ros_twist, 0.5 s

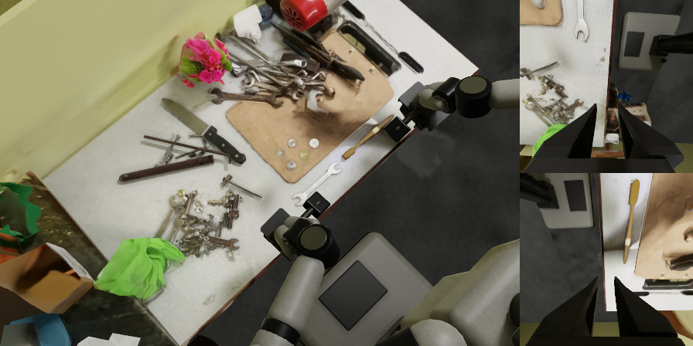R 332 -279 123, 0 0 -100, 100 -2 0, 24. L 325 141 123, 0 -1 -100, -100 -6 0, 34. Camera 240 294 1238, 21 -19 -96, -67 -74 0

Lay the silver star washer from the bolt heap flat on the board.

finished: true
